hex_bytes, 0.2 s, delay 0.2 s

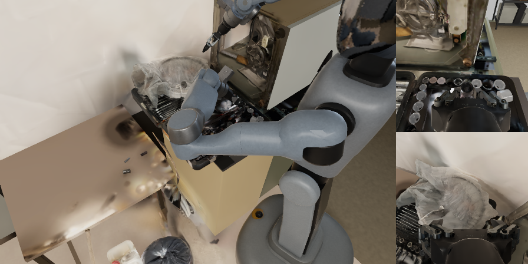R 43 717 1174, -48 84 26, 50 1 87, 103. L 191 882 971, 54 74 41, 59 1 -81, 29. Camera 941, 0 75 66, 100 1 0

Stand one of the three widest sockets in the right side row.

80080080080080080000080C8008737CA804855FFF
